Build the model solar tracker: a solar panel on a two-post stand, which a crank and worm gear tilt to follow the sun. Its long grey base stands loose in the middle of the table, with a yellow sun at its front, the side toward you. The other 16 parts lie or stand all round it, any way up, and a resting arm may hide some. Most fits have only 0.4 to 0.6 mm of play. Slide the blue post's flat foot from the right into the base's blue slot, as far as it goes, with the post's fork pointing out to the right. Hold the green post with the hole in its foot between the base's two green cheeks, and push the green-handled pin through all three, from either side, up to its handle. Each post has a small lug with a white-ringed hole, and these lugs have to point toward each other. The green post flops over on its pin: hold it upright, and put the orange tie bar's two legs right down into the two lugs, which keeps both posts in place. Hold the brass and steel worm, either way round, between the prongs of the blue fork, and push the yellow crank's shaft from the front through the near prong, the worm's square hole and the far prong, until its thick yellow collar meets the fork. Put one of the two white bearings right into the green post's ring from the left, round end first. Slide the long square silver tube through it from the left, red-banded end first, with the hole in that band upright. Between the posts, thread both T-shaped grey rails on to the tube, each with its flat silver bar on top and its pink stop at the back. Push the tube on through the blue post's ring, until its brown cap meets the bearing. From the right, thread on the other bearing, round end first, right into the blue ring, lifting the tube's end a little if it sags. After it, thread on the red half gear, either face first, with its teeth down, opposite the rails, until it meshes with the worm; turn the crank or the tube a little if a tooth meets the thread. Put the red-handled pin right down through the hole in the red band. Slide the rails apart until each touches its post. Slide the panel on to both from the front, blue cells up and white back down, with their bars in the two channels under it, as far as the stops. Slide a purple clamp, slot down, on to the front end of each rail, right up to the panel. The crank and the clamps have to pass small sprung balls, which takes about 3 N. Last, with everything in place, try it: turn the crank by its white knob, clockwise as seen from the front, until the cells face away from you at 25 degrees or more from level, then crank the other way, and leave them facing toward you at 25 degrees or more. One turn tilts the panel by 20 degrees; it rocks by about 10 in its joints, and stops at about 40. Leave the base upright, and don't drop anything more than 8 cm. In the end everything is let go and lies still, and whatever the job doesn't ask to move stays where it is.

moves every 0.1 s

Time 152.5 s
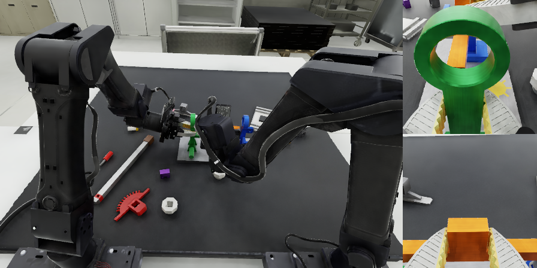C541 R519601381505522597600503494025 L501609380596526501501501400022

R498518497497497498490
R498521496496497498490
R498521496496496498490
R498521497495496498490
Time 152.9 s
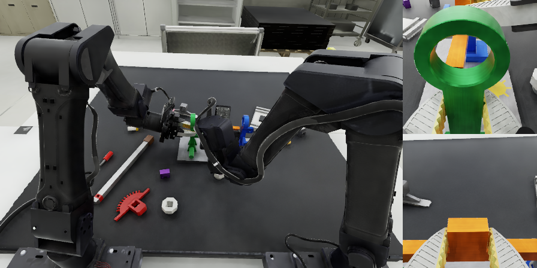C541 R519601381507520598600503493025 L501609380596526501501501400022

R498521497495496498490
R498520497494495498490
R498521497494495498490
R498521497494495498490
R497520497494495498490
R498520497494495498490
R498520497494495498490
R498517497495496498490
R498513498496496498490
R498509498496497498490
R499505498497498499490
R499501499498498499490
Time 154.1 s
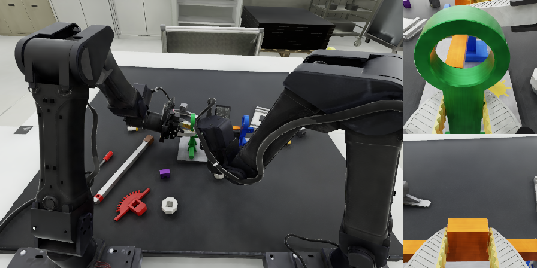C541 R519601381507520598600503492025 L501609380596526501501501400022

R499497499
R499494499499499500490
R499490500500499500490
R499490499
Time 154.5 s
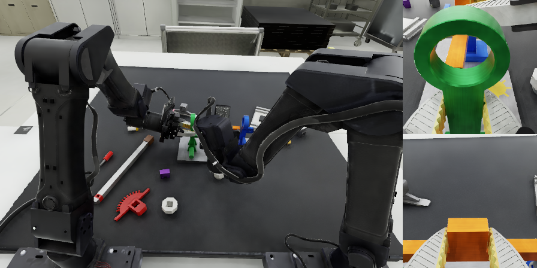C541 R519601381507521597600502492025 L501609380596526501501501400022

R499490499499498500490
R499490498498497500490
R498490498498497500490
R498491498499497501490
